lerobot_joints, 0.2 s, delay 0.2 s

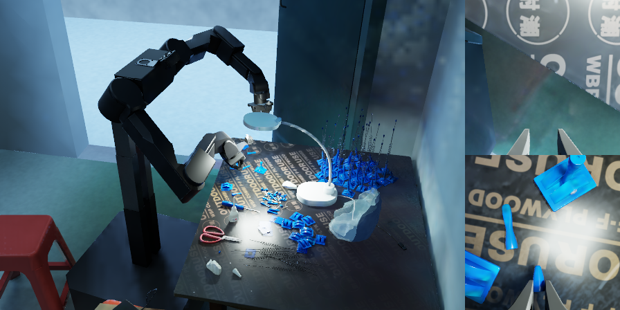R joints -53 16 93 -108 -53 -43 62, 347 64 37, 29 34 -90, 77 -64 1, 8. L joints 49 -78 -73 100 67 -25 -50, 339 385 72, 17 -21 -96, -76 -65 0, 20. Camera 880 -1461 1204, -29 77 -56, 94 35 0
{"right_j1.pos": -52.9, "right_j2.pos": 15.6, "right_j3.pos": 93.3, "right_j4.pos": -107.8, "right_j5.pos": -52.7, "right_j6.pos": -43.3, "right_j7.pos": 62.1, "right_grip.pos": 8, "left_j1.pos": 48.5, "left_j2.pos": -78.1, "left_j3.pos": -73.2, "left_j4.pos": 100.3, "left_j5.pos": 66.5, "left_j6.pos": -24.6, "left_j7.pos": -50.3, "left_grip.pos": 20}

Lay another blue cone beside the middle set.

{"right_j1.pos": -51.9, "right_j2.pos": 15.8, "right_j3.pos": 93.8, "right_j4.pos": -106.4, "right_j5.pos": -52.5, "right_j6.pos": -42.6, "right_j7.pos": 60.7, "right_grip.pos": 0, "left_j1.pos": 48.5, "left_j2.pos": -78.1, "left_j3.pos": -73.2, "left_j4.pos": 100.3, "left_j5.pos": 66.5, "left_j6.pos": -24.6, "left_j7.pos": -50.3, "left_grip.pos": 20}
